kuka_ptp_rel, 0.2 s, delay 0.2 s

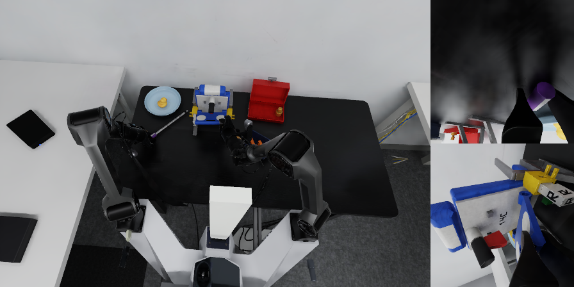R joints 49 119 -48 36 -48 78, 381 -5 163, 87 32 -37, -37 -8 -93, 14. L joints 20 127 -52 -79 28 -46, 372 325 16, 37 -35 -86, 68 73 -1, 34. Camera -150 14 988, 46 1 -89, 5 -100 2

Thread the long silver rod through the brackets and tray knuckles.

R: PTP_REL {A1 -0.63, A2 1.84, A3 0.16, A4 -2.58, A5 -1.97, A6 3.45}
R: GRIP(0.0)
L: PTP_REL {A1 -0.05, A2 -0.03, A3 -0.17, A4 0.92, A5 -0.05, A6 -1.06}
L: GRIP(8.6)
